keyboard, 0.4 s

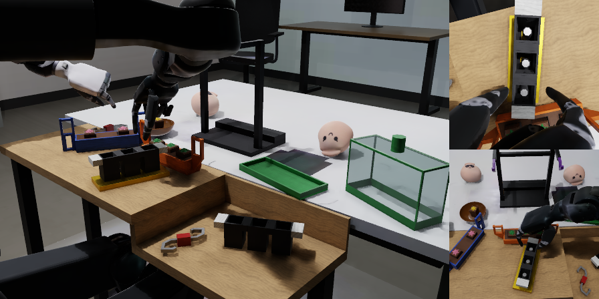R -185 314 962, -20 97 -11, -55 -2 83, 44, tips -4 91 170, -5 151 186, -15 93 120, -33 96 122, -55 97 119. L -339 336 1291, 30 81 51, 86 -1 -51, 34, tips -1 109 159, -1 166 168, 8 104 106, 27 105 107, 46 109 110. Camera 418, 0 34 94, 100 1 0

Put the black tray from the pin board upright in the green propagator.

R> a9 f6 s10 k3 e1 j3 z12 thumb 0 -2 0 index 0 3 0 L> x1
